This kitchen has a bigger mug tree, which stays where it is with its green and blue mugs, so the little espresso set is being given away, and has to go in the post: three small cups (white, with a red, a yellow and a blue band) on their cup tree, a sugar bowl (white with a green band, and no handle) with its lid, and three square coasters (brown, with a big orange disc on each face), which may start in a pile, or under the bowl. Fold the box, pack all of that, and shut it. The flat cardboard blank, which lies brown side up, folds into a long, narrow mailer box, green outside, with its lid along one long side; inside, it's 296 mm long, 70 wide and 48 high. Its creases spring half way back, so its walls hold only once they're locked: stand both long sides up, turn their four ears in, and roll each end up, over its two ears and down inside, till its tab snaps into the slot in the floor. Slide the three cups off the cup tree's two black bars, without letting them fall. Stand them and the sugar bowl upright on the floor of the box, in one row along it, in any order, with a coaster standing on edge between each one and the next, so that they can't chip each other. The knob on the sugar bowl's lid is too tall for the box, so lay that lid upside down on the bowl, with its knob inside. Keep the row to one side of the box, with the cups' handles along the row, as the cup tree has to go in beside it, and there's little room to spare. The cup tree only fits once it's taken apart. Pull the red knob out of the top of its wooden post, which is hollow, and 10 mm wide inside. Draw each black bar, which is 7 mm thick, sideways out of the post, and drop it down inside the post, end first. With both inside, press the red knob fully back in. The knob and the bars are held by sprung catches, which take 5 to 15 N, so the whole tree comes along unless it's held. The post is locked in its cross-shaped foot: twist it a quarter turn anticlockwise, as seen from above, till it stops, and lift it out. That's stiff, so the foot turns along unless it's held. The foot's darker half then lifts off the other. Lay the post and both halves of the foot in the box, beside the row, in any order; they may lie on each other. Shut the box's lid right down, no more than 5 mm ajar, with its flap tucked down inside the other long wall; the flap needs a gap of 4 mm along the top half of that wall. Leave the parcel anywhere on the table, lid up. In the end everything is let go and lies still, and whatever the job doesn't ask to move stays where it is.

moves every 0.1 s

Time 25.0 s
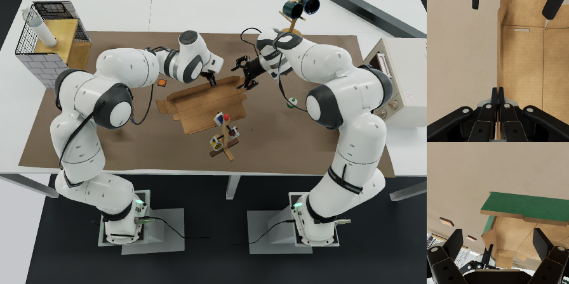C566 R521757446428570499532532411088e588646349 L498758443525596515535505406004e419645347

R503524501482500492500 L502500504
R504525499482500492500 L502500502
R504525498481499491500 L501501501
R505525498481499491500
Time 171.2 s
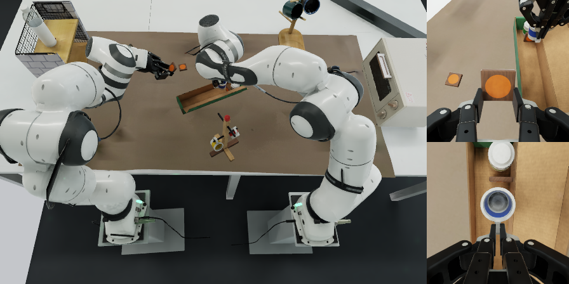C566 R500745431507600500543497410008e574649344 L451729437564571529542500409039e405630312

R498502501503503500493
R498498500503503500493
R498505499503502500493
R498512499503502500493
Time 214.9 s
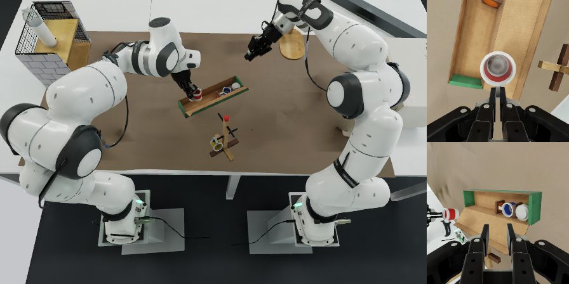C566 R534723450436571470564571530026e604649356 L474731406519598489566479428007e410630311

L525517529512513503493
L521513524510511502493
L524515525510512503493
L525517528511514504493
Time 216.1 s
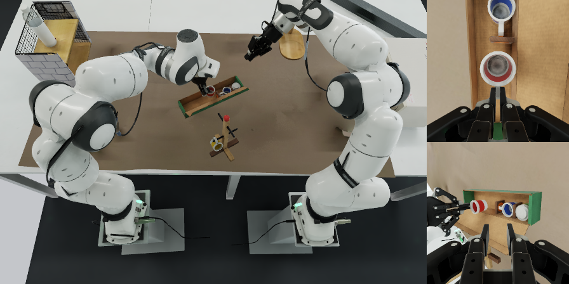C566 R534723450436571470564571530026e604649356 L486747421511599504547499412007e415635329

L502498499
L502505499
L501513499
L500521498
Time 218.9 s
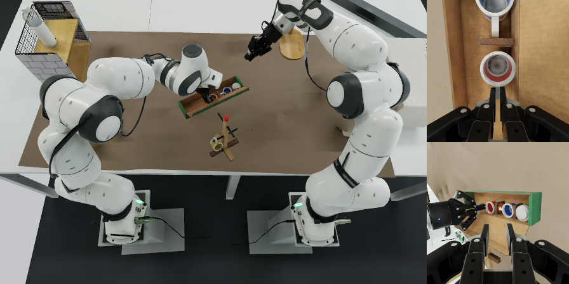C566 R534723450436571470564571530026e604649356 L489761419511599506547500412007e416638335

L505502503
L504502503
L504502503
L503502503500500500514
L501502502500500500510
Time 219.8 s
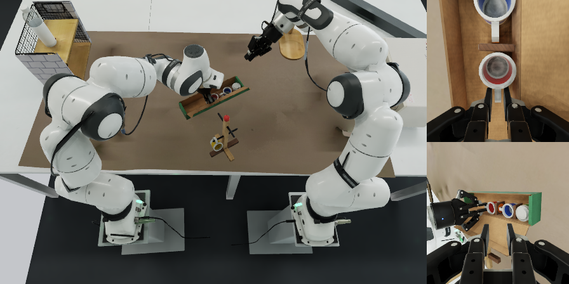C566 R534723450436571470564571530026e604649356 L491762420511599505547499412017e417639337

L498496501
L498497500
L498497499
L498498499
L498498498
L498498498
L498498498
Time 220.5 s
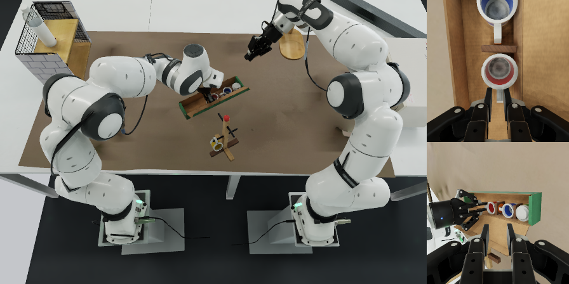C566 R534723450436571470564571530026e604649356 L491761421512599506547500412017e417639337

L498498498
L498499498
L498500497
L498501497
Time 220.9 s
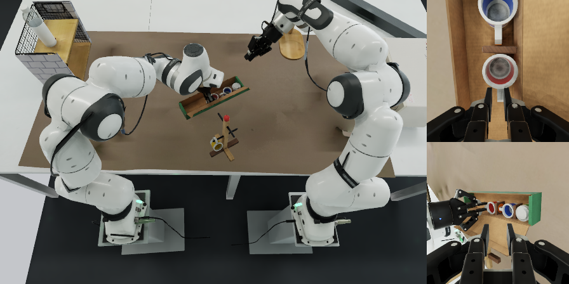C566 R534723450436571470564571530026e604649356 L491761421512599506547500412017e417638337

L498502497
L498501497
L498501498
hold
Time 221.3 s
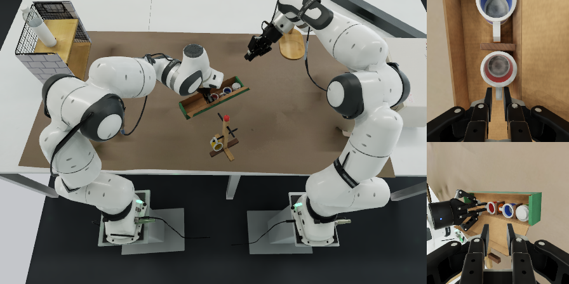C566 R534723450436571470564571530026e604649356 L491761420511599506547500412017e417638337

hold
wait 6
L501495501
L501490501
L499483503
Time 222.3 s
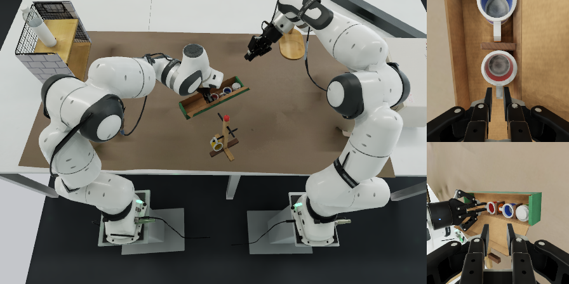C566 R534723450436571470564571530026e604649356 L491760420511599507547501412017e417638336

L498477505
L492469511498501501500
L488463517497502501500
L481467527497503501513
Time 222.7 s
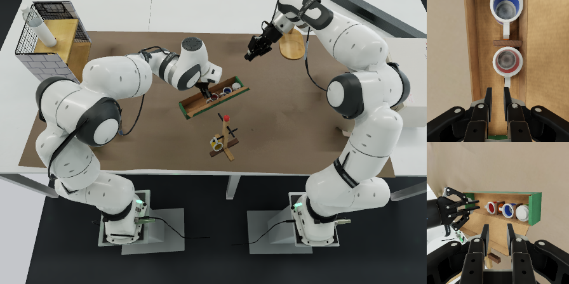C566 R534723450436571470564571530026e604649356 L488754422509599508547502412017e416637333

L477475534497505500513
L475483537496506500511
L484491528496505499500
R485501497 L486495529495505499509
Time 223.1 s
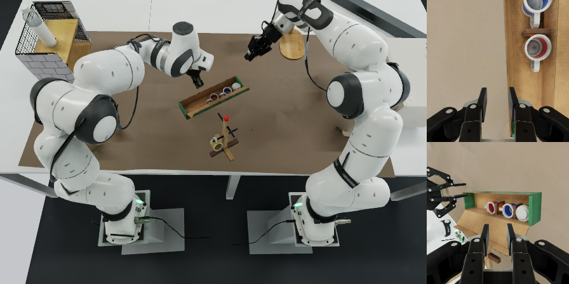C566 R534723450436571470564571530026e604649356 L478746432506600508544504410030e414636333

R471502495 L487498532495505499509
R458503492500499500500 L483498538495506500508
R466503493 L489500532496505499500
R464503493 L486502535496505500509
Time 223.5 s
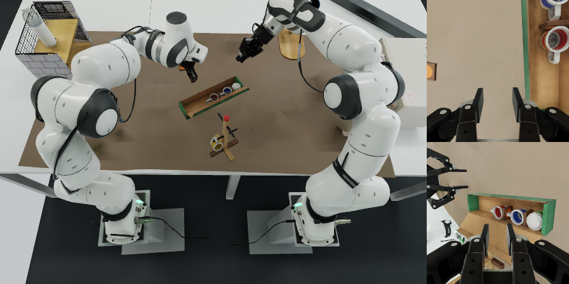C566 R524724448437571469563571533026e601650357 L472744440506600506541503409039e413638337

R464503494498501499500 L483504537496506501509
R459503494 L478504542496507501508
R468502496 L484504535497506501500
R465501497498501499500 L482507537497506501507
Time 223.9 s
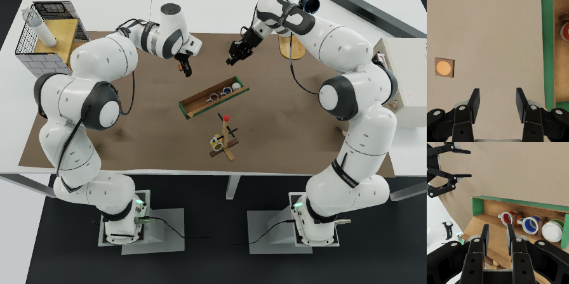C566 R514725445437571468563570533026e598650357 L465744448504600504537502407048e412641343

R463501498 L481510538497506501507
R457500498 L477511542496507502506
R467500501 L483509535497505501500
R466501501498501499500 L482512537497505501500
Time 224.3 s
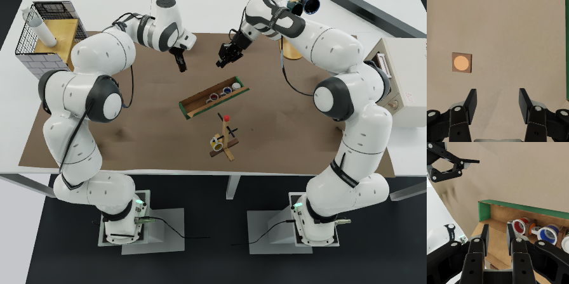C566 R503726442437571467562571534026e594652358 L459745457502600503534502406055e411644349

R467502501 L480515538497506501500
R464503501 L477517540496507501500
R471503502 L482515534497506501500
R476505501499501499500 L484517532497505501505
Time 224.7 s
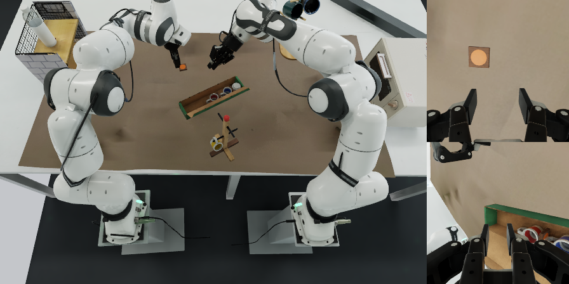C566 R494727441437570467561571534026e591654359 L452748465500600502530502405055e410649355

R483507502 L487518529497504500505
R487507502 L488517526497504500505
R489507502 L489516524497504500500
R491504502 L491513520498504500500
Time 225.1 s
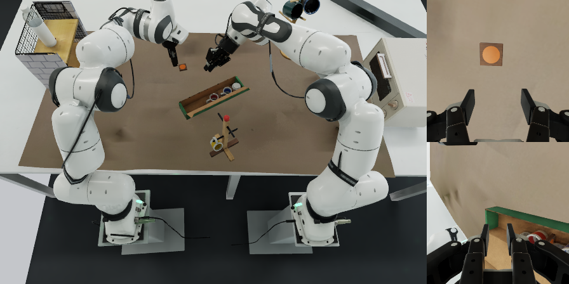C566 R490730440437570466561572534026e589656360 L449752470500600501528501404060e410653360

R493502503 L494513516498503500500
R495500503 L496514512498503500500
R496499504 L497514509498502500500
R497499504 L498515508498502499500
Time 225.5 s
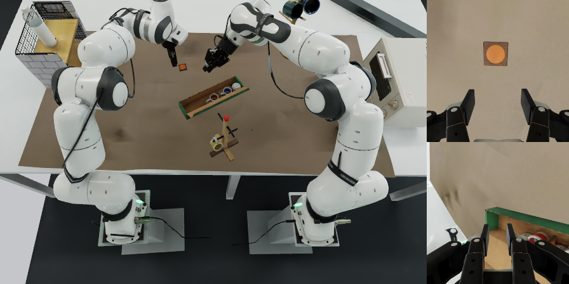C566 R489730440437570466561572534026e589656360 L448754472499600501527501404060e410655362

R497499504 L498515509
R497499504 L498516510
R497499503 L498513510
R498500502 L499511511
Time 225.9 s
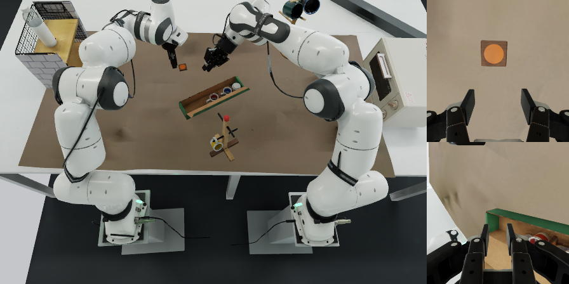C566 R489730440437570467562571533026e589656361 L447757471499600499527500404060e410656363

L499508511
L499507512
L499506512
R502500499 L499506512
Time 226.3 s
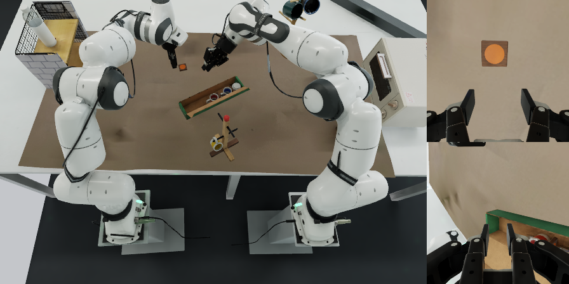C566 R488730441437570467562571532026e588657361 L447757471499600499527500404060e410656363

R502499499 L500506510
R502499499 L500506507
R502499499 L502503504
R502499499 L503500501
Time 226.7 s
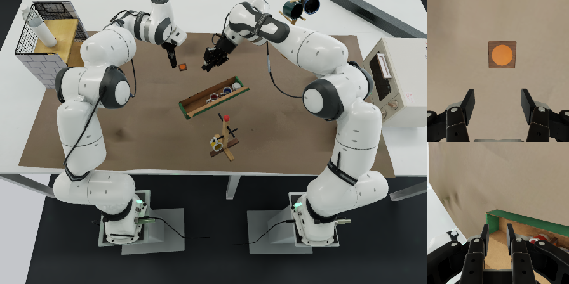C566 R488730441437570467562571533026e588657361 L447759474500600499526499403060e409659365

R502499499 L503498499
R502499499 L502497497
R502499498 L500498497
R501499498 L498498497
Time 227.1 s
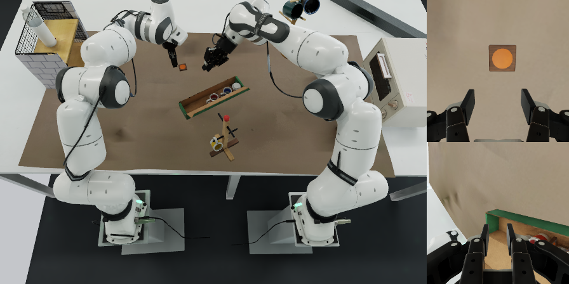C566 R488730441437570467563571532026e588657361 L448759475500600500525500403060e409659366

L498499497
L498499497
L499499497
L499499497
L499499497
L499499497
L499499497
L499499496
L499499496
L499500496
L499500497
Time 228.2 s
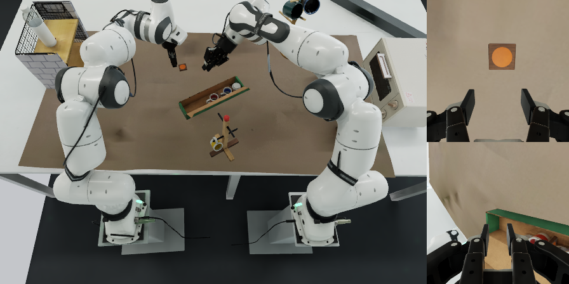C566 R488730441437570467562571533026e588657361 L447759475500600500525499403060e409659365

L500500498
hold
hold
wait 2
R501502498500498499500 L507503501
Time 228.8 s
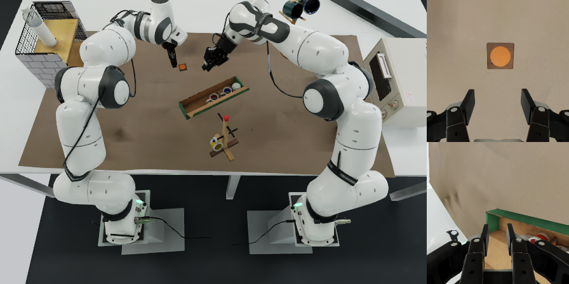C566 R489730441437570467562571533026e588657361 L447759474500600499525499403060e409658365

R502502496500497499500 L515506502
R502502497500497500500 L522509503500500501500
L527512504
L522511506
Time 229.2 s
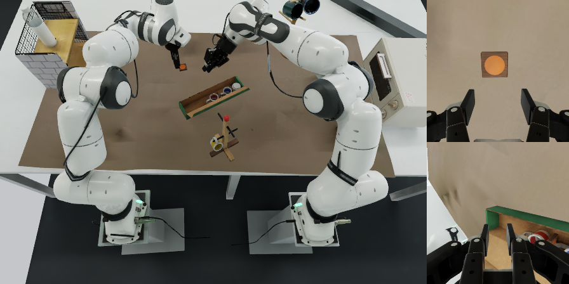C566 R489730439438571465562571533026e588657361 L452760472499600499524499403060e411659365

L515509508
L508513511
L504517512
L504521513
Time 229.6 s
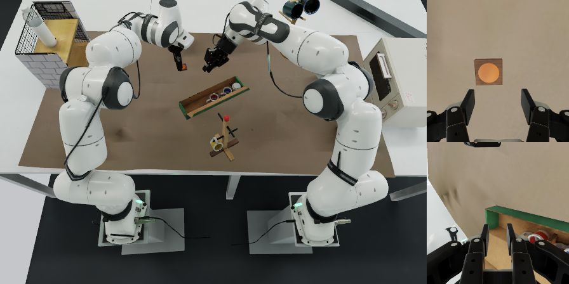C566 R489730439438571465562571534026e588657361 L454762471499600498524498403060e412660366

L504524513
L505522514
L505519515
L504515514
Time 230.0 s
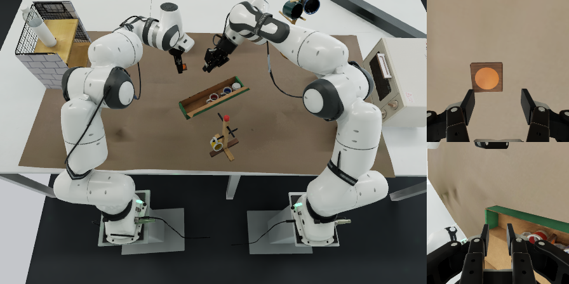C566 R489730439439571465562571534026e588657361 L454767471499600497524497403060e412661367

L504513514
L504510514503499499500
L503508514503499499500
L503507513
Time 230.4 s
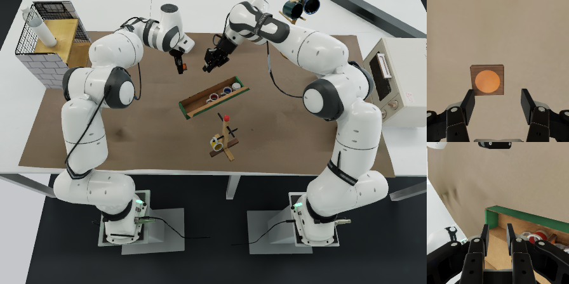C566 R489730439439571465562571534026e588657361 L454768471499600497524498403060e412662368

L503507513
L503507512
L503507512
L502506511502499500460
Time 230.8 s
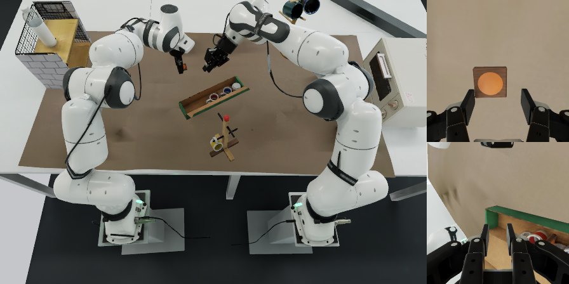C566 R489730440438571465562571534026e588657361 L454769473500600499524499403059e412663368

L502505509501499500460
L502502507500499500460
L502500505500499500460
L502499503500500500461
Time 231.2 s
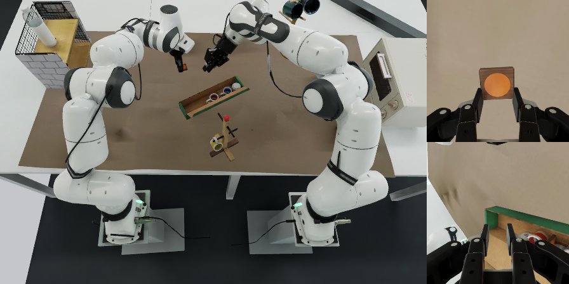C566 R489730440438570465562571534026e588657361 L454770474500600499525500403040e412664369

L502499503500500500461
L502499501500500500461
L502499500
L502499500
L502499500
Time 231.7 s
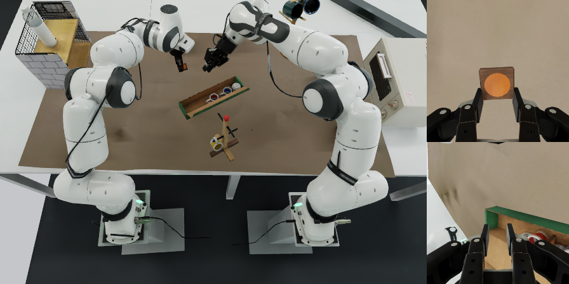C566 R489730440438570465562571534026e588657361 L454770475500600500525500403040e412664369

hold
hold
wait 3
L499494499
L499489499
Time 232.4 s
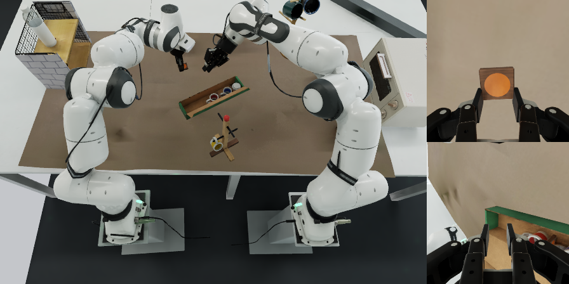C566 R489730440438570465561571534026e588657361 L455769475500600500525500403040e412664369

L499476498
L499464495
L497463480502498496490
L495465465504497491490
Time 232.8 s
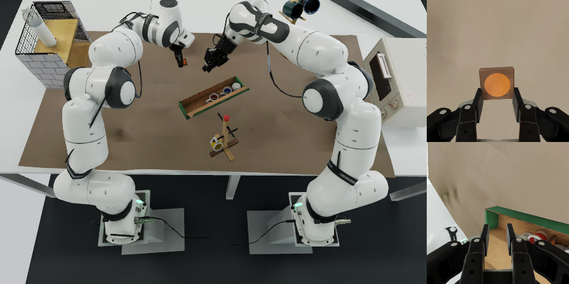C566 R489730440438570465561571534026e588657361 L455762476501600502526502403040e412661367

L493472451505495487490
L490478440505495485490
L487482433506496485490
L486483430507496485490
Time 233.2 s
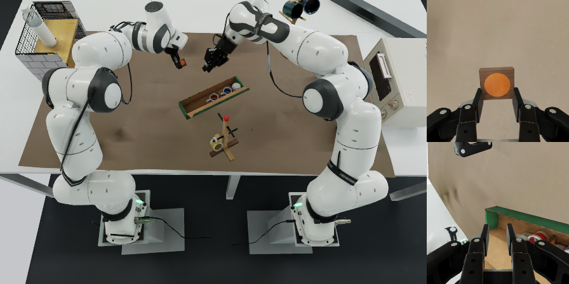C566 R489730440438570465561571534026e588657361 L455755466515599508532503405039e407649356

L487488442505498490490
L493488443506498490490
L502487445507497488490
L508486444508497486490
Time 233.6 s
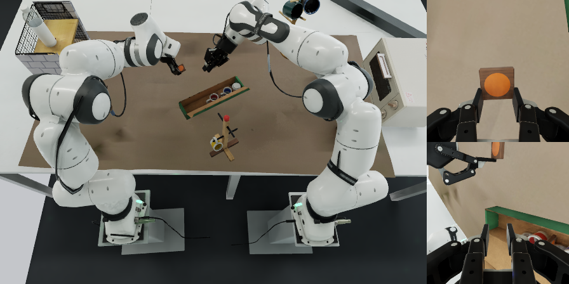C566 R489730440438570465561571534026e588657361 L455751456526596512536502407039e405640344

L511486444508496487490
L513486447509495488490
L516486451509495488490
L521487459509495488490
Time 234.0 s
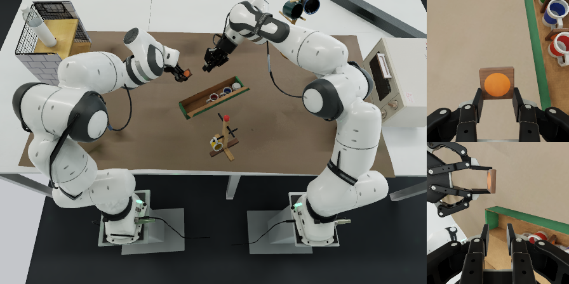C566 R489730440438570465561571534026e588657361 L466746442544588520541500409039e408634330

L524489466509495489490
L525490473508495490490
L516494479506496493490
L512496483506497494490
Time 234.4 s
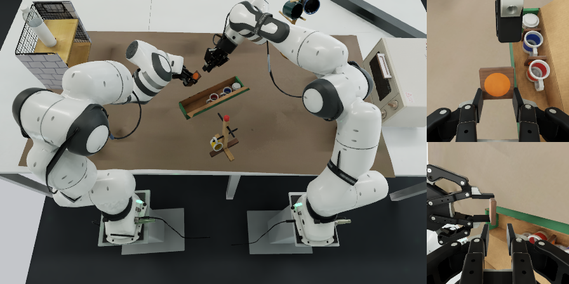C566 R489730440438570465561571534026e588657361 L476742436553581526545499411039e410633323

L509497487505497495490
L507498488505497496490
L506499488505497497490
L504499489505497498490
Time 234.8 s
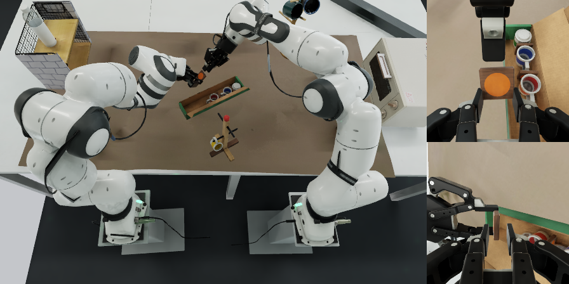C566 R489730440438570465561571534026e588657361 L483740435559575529547497412039e411633322

L501500490505498499490
L499501490504498499490
L498501491504498499490
L497500492504498499490
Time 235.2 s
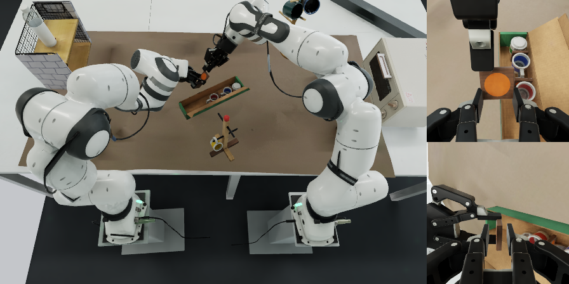C566 R489730440438570465561571534026e588657361 L486739434562572531548496412039e412633322

L498500492504498500490
L496500493504498501490
L494501494504498501490
L492501495504498501490
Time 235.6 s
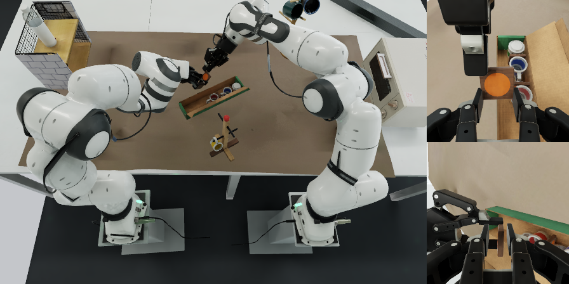C566 R489730440438570465561571534026e588657361 L488739433563571531548496413039e412633322

L490501495504499502490
L490502495503499502490
L490502495503499502490
L490502494503499502490
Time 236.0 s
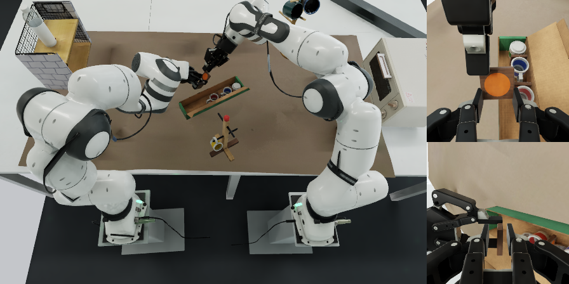C566 R489730440438570465561571534026e588657361 L487739433563570533549497413039e412632322

L492502493
L493501494
L496500496
L497500499
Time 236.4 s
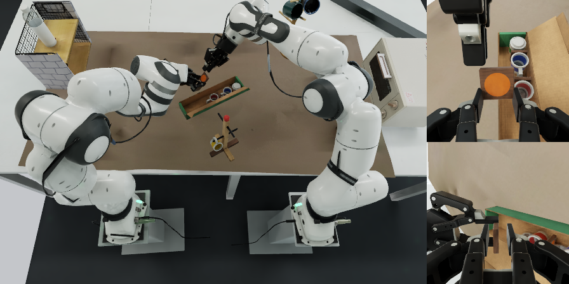C566 R489730440438570465561571534026e588657361 L485739431561571535549500413039e413632319

hold
hold
L501501502
L502501501
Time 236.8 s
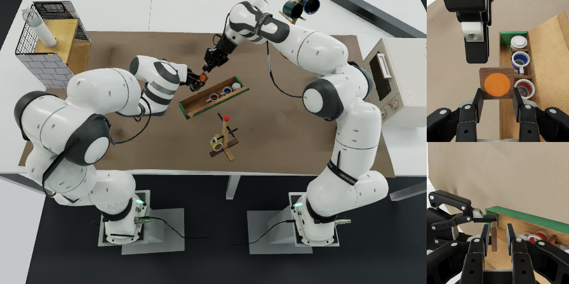C566 R489730440438570465561571534026e588657361 L485739431561571535550500413039e413632319

L503501501
L503501501
L502501501
L502500502
L502500502
L502500502
L502500502
L502500502
L502500502
L501500502
L501500502
L501500502
hold
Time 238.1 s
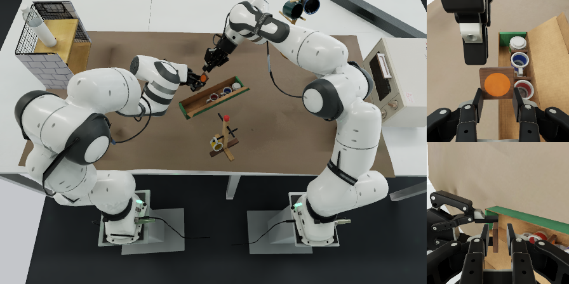C566 R489730440438570465561571534026e588657361 L485739431561571535549500413039e413632319

hold
hold
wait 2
R496504496502500497500
R491509493504500494500
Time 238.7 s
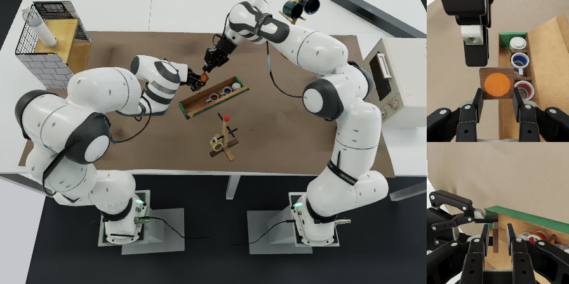C566 R489731439439571465562570535026e588657361 L485739432562571534549500413039e413632320

R488512491504500494500
R486513491504500495500
R490509493503500497500
R495505497
